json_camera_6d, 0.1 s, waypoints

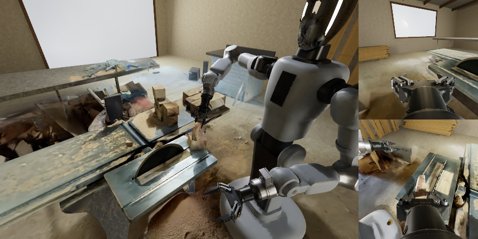R 112 38 990, -28 95 -17, -92 -21 33, 33. L 103 318 627, -95 31 -2, -18 -51 84, 102. Camera 720, 0 -85 -53
{"right": {"position": [0.112, 0.038, 0.990], "rotation": [-0.272, -0.249, -0.929, -0.922, -0.209, 0.326], "gripper": 0.033}, "left": {"position": [0.103, 0.318, 0.627], "rotation": [-0.248, -0.805, -0.540, -0.181, -0.509, 0.842], "gripper": 0.102}}

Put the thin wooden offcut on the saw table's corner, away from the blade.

{"right": {"position": [0.122, 0.056, 0.962], "rotation": [-0.179, -0.227, -0.957, -0.965, -0.151, 0.216], "gripper": 0.000}, "left": {"position": [0.103, 0.318, 0.627], "rotation": [-0.248, -0.805, -0.540, -0.181, -0.509, 0.842], "gripper": 0.102}}
